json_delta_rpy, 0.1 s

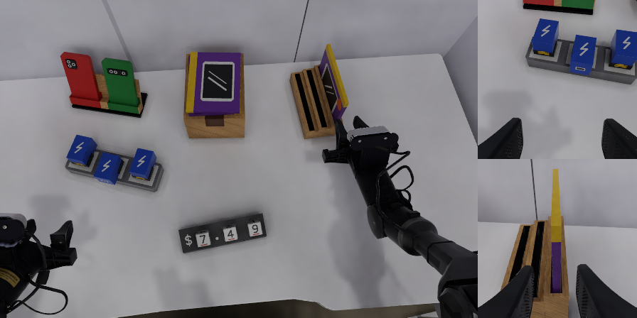R 435 -283 111, 96 8 -28, 8 -100 -1, 31. L 251 277 165, 71 -7 -70, -10 -99 -1, 57. Camera 100 -34 799, 37 -3 -93, -7 -100 0

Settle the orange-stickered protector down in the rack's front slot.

{"right": {"position": {"x": 6.9, "y": 1.1, "z": -2.0}, "rotation": {"roll": 0.4, "pitch": -0.1, "yaw": 0.1}}, "left": {"grip": 0.58}}
